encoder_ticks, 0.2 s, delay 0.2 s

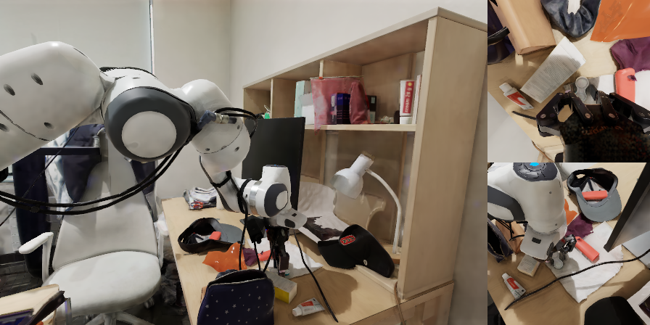R joints -19 57 28 -85 -37 137 50, 719 39 14, 7 -3 -100, 42 91 0, 43. Camera 226 -487 469, 55 83 -14, 84 -55 2
1828,2698,2370,1083,1622,3608,2616,43

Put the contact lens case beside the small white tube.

1828,2698,2369,1083,1622,3608,2618,39
